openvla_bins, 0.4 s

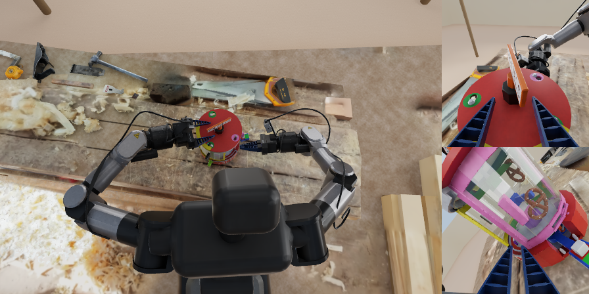R 95 1 1251, -99 9 10, 5 -46 89, 12. L -44 -65 1117, 93 -19 32, 29 91 -29, 52. Camera 1271, 1 -30 -95

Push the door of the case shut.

128 128 128 128 128 128 32 123 129 126 128 128 128 132
